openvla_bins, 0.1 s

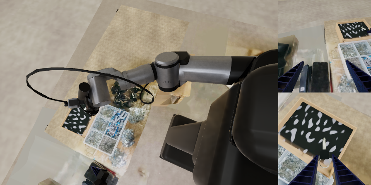R -271 81 713, -49 36 80, -21 -93 29, 35. L -221 356 523, -69 -21 69, 49 -84 24, 103. Camera 761, -1 -29 -96

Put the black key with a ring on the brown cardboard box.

130 125 119 128 128 128 88 128 128 128 128 128 128 255
